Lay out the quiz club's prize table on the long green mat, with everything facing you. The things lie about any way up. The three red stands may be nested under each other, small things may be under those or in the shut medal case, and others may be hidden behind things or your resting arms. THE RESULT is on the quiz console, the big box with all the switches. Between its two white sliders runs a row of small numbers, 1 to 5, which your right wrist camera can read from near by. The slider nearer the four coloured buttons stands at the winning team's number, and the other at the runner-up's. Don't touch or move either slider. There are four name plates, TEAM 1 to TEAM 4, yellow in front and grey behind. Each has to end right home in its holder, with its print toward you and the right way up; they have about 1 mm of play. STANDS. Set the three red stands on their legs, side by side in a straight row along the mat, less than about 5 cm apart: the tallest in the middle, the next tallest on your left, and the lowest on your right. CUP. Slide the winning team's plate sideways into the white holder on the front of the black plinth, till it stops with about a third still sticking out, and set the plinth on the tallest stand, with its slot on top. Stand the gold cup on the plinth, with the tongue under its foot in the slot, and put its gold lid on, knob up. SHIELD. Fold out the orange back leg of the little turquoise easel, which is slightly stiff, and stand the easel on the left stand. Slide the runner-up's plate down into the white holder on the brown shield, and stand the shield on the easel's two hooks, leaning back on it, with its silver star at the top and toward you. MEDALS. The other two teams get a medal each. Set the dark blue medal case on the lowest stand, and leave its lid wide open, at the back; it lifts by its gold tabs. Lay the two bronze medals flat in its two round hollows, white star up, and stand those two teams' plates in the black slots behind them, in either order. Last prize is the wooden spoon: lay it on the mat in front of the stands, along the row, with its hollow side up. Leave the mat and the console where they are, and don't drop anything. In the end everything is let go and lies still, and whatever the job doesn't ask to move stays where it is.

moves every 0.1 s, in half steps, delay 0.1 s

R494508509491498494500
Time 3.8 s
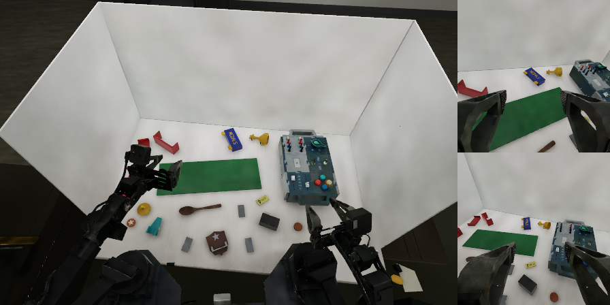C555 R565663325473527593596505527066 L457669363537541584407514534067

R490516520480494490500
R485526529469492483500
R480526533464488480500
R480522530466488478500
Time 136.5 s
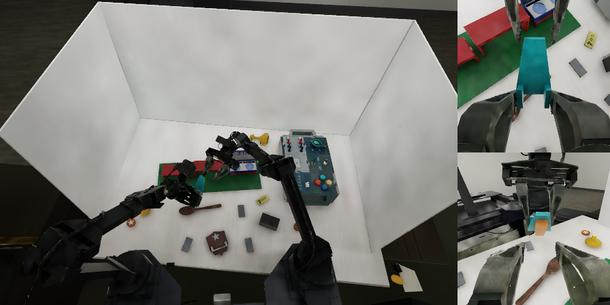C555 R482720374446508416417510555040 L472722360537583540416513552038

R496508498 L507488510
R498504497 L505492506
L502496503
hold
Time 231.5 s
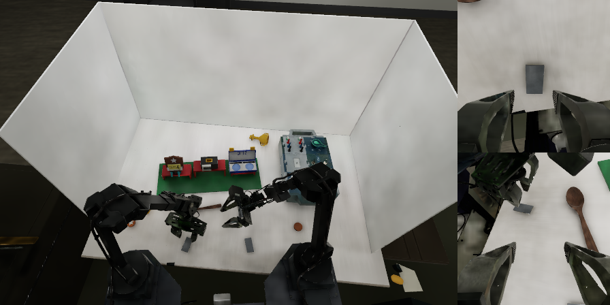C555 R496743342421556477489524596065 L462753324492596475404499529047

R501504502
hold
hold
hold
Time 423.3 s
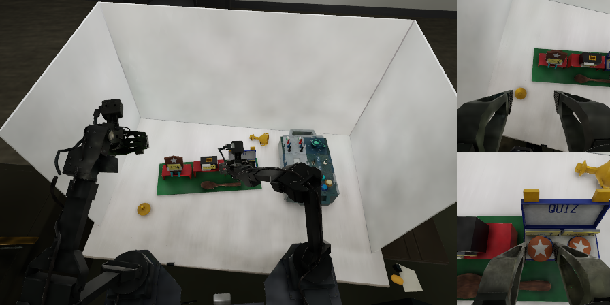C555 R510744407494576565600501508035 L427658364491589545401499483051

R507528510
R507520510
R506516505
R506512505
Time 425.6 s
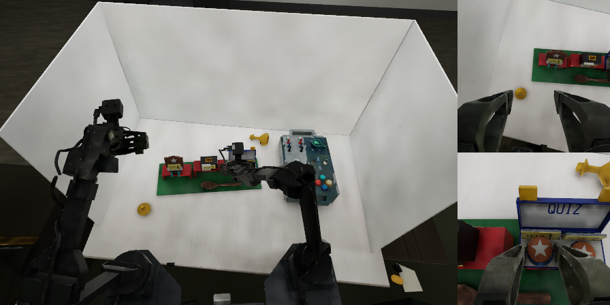C555 R510749410494574567600501508035 L427658364491589545401499483051

R503508488
R504506492
R501502494
R501504494
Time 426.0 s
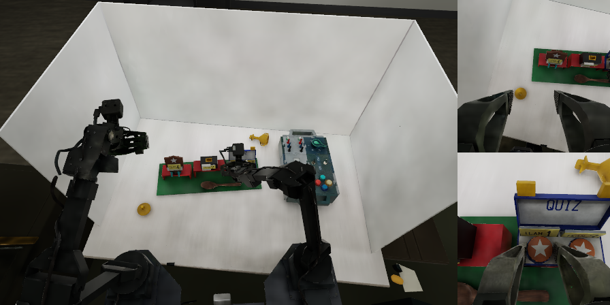C555 R511750409495575566600500507035 L427658364491589545401499483051

hold
hold
hold
hold
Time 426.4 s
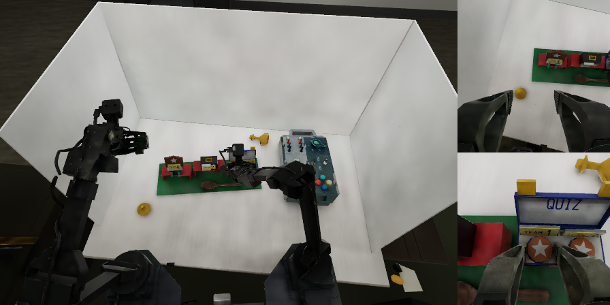C555 R511750409495575566600500508035 L427658364491589545401499483051

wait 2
R497500500
R496500501
hold
R497498502
R498498504
hold
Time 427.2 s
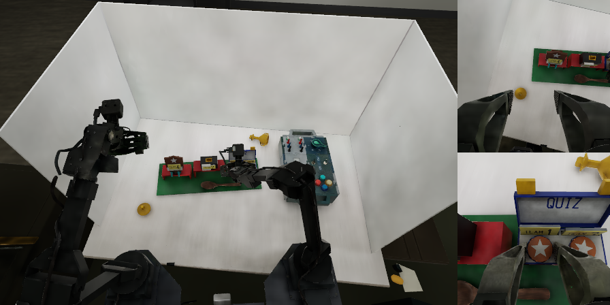C555 R511750408495575566600501507035 L427658364491589545401499483051

R497498502
R497498502
R498496504
R498496504
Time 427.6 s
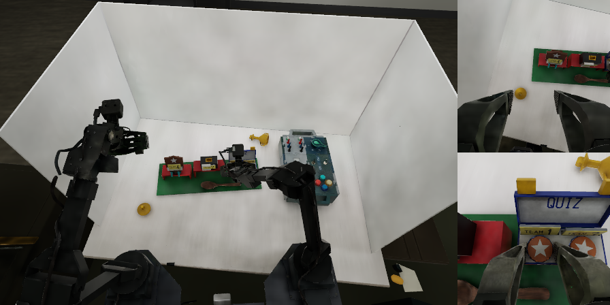C555 R511750408495575566600500508035 L427658364491589545401499483051

R498498504
R497498502
hold
R500498503
hold
hold
hold
hold
R498496501
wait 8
R500498500500498500514
R501500502500500500509
R500498500500500500507
hold
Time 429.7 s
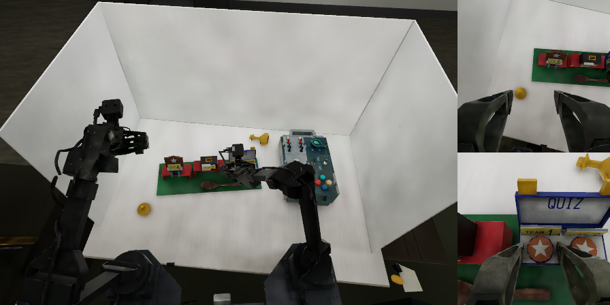C555 R511750408495575566600500508043 L427658364491589545401499483051

hold
hold
R502494496
R501488492
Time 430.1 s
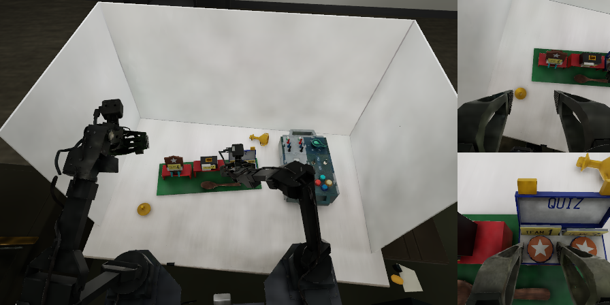C555 R511750408495575566600500508043 L427658364491589545401499483051

R503478485
R505474476
R505464461
R507456450
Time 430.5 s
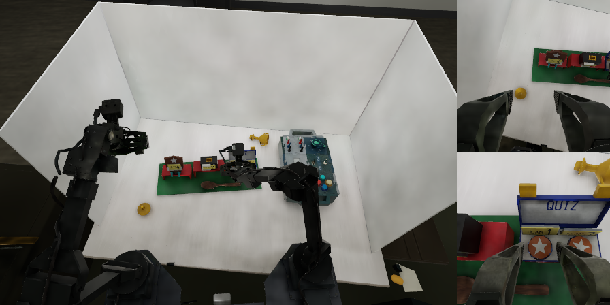C555 R511746407495575566600500508043 L427658364491589545401499483051

R505470461
R505490476
R507504487
R507502492
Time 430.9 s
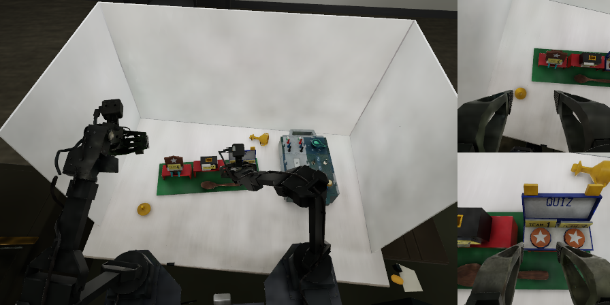C555 R511741402494574567600501508043 L427658364491589545401499483051

R507502492
R507502492
R504504495
R502504496
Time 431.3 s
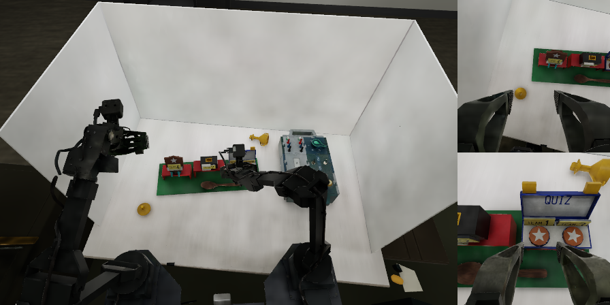C555 R511741401495575566600500508043 L427658364491589545401499483051

R500502497
hold
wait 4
R503472508501504502482
R508444517501510502482
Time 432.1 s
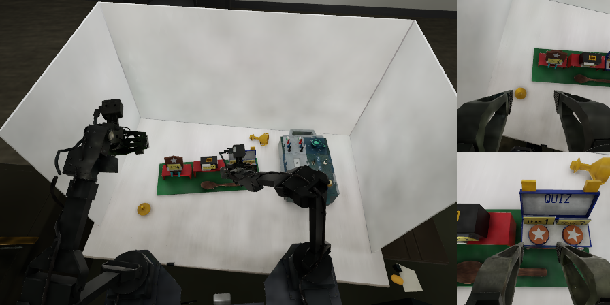C555 R511741401495575566600500508039 L427658364491589545401499483051

R513438530502526509489
R517448545501538514500
R519464548499544516500
R525472549498546517500
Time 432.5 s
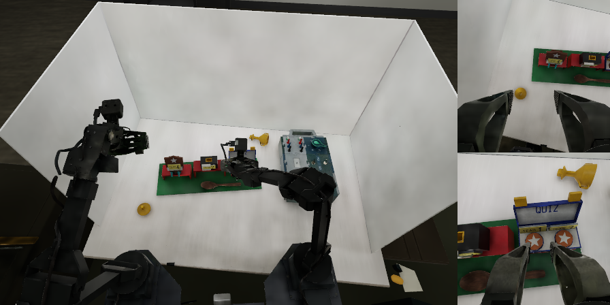C555 R514733404502576565600503494025 L427658364491589545401499483051

R524482545497546515500
R522492539494544515500
R521498534494544515500
R522500531492544516500
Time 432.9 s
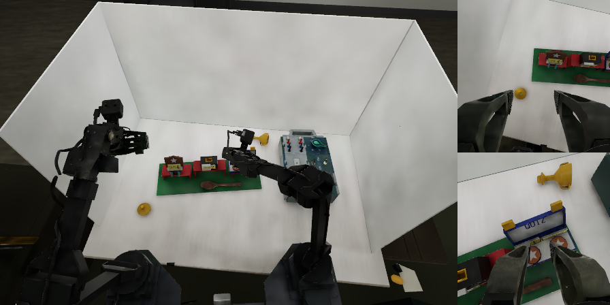C555 R517730410512578562594511468025 L427658364491589545401499483051

R518502529492544516500
R518504529491544517500
R512502526491542517500
R513504523491542517500
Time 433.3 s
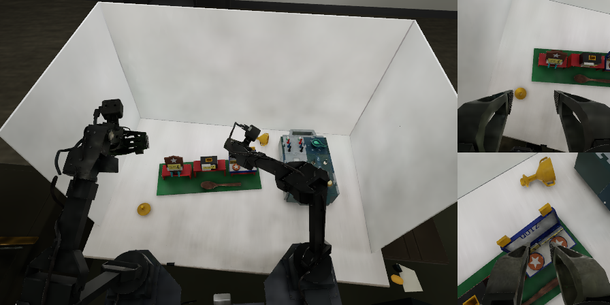C555 R520729413519583553582517445025 L427658364491589545401499483051

R510506520488542517500
R506506518488540517500
R504508515486540518500
R500508513486540518500
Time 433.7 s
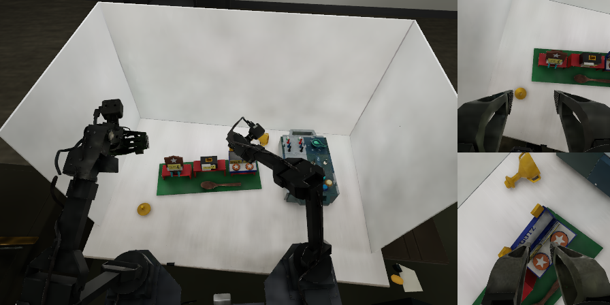C555 R521730414522589541564519426025 L427658364491589545401499483051

R499506511485540519500
R493508510485538519500
R490508510483538521500
R489506509483538521500
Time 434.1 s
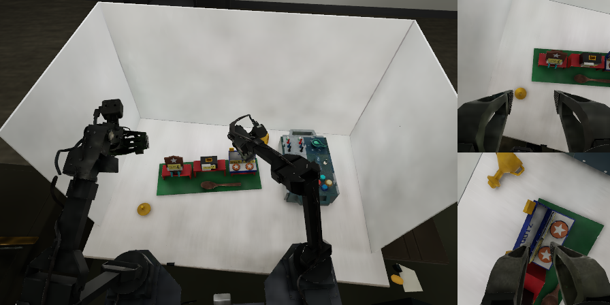C555 R520731414519594527544516411025 L427658364491589545401499483051

R482506506481536522500
R482506506480534523500
R476510505478534524500
R474514505478534524500
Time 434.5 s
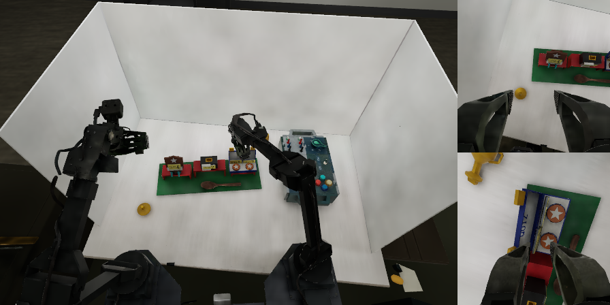C555 R516732413510599511523509403025 L427658364491589545401499483051

R483526508485524517500
R492532509493514510500
R496534511496508505500
R499530511498508504500
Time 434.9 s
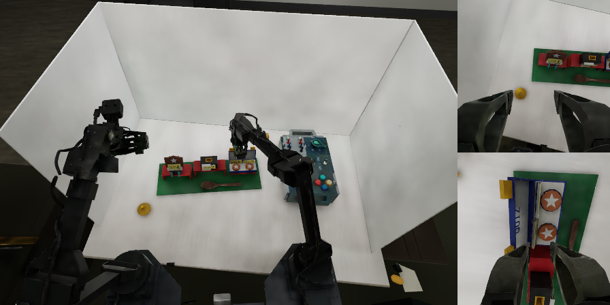C555 R513736412502600501512501401025 L427658364491589545401499483051

R499524511500506503500
R501520512501506504500
R503518513501506504500
R503520510500506503500
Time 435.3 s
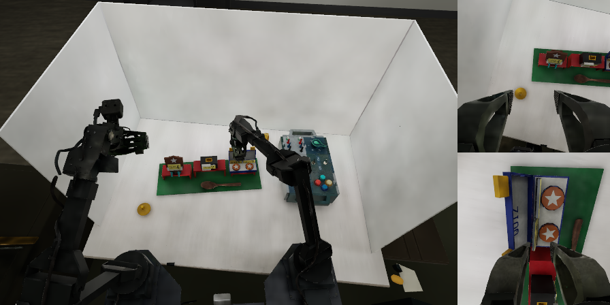C555 R512739412500600500510500401025 L427658364491589545401499483051

R506526508498506501500
R505520506
R508514507
R508510507
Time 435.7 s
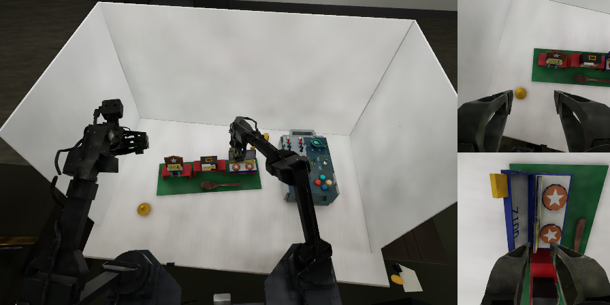C555 R511742413499600500509500400025 L427658364491589545401499483051

R506510505
R506510505
R506510505
R506506505
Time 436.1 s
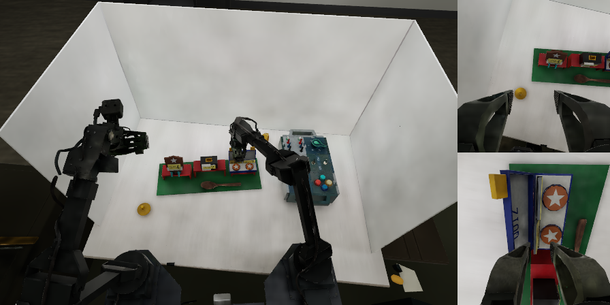C555 R511742413499600500508500400025 L427658364491589545401499483051

R505502504
hold
hold
hold
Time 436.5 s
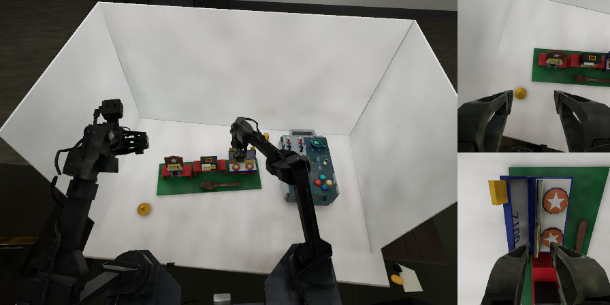C555 R512743413500600499507500400025 L427658364491589545401499483051

hold
hold
R497496502
hold
R498496501
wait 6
R498508501500500500495
R498516501500500500495
R498516501
R497516500
R498518501
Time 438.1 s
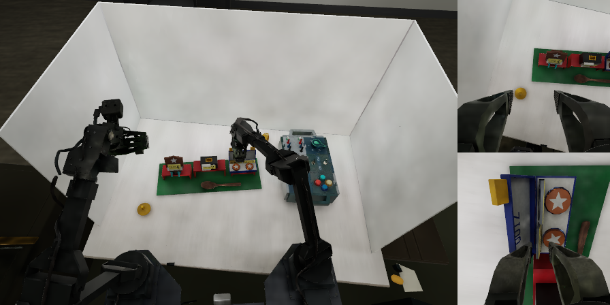C555 R512744414499600500507500400021 L427658364491589545401499483051

R499518498
R499516498
R499518496
R502516496
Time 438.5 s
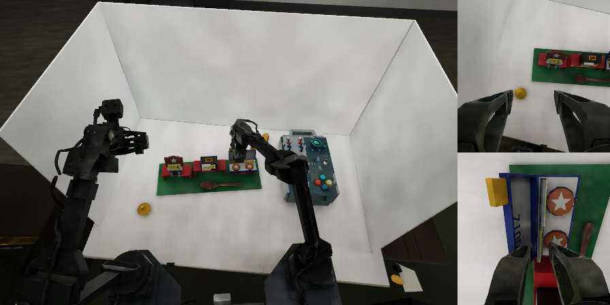C555 R512746414499600500507500400021 L427658364491589545401499483051

R501514494
R502510493
R502510493
R500506493
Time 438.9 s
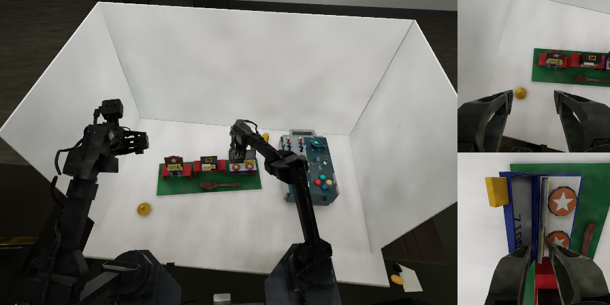C555 R512747415499600501507501400021 L427658364491589545401499483051

R502508493
R502504496
R500502497
hold
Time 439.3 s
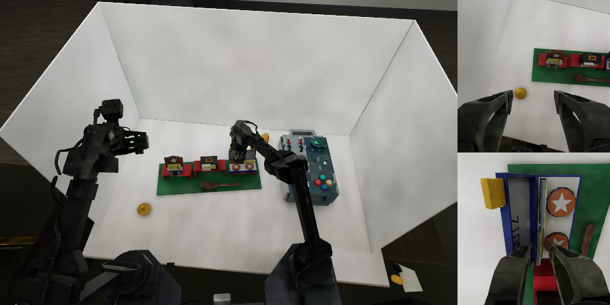C555 R512748414499600500507500400021 L427658364491589545401499483051

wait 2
R502500499500500500492
R500498497500500500492
R499498496500500500491
R499494498500500500495
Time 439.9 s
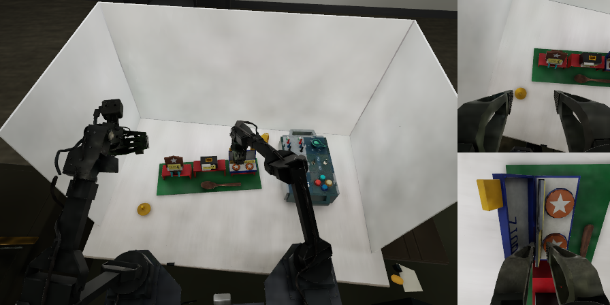C555 R512749413500600499507499400013 L427658364491589545401499483051

R498492501
R497492502
R497492502
R497492502
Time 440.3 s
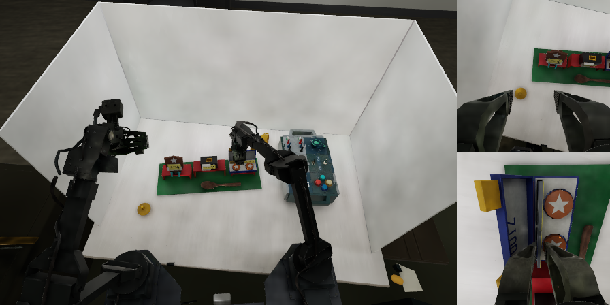C555 R512749413500600499507499400009 L427658364491589545401499483051

R498494501
R497492502
R498494501
R498494504
R497494502
R497494502
R497494502
R498496501
R497494502
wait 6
R498498501503500500506
R501500502500500500506
hold
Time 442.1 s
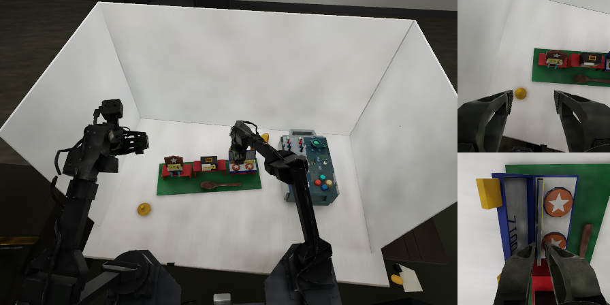C555 R512748413499600500507500400012 L427658364491589545401499483051

hold
R502504499
R501504502
R501496502
R501492502
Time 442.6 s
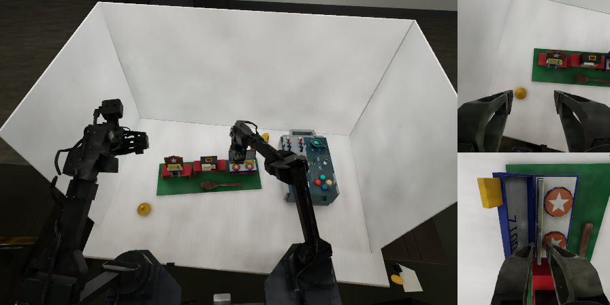C555 R512748413500600500507500400014 L427658364491589545401499483051

R502488499
R500482500
R500470500
R500458503
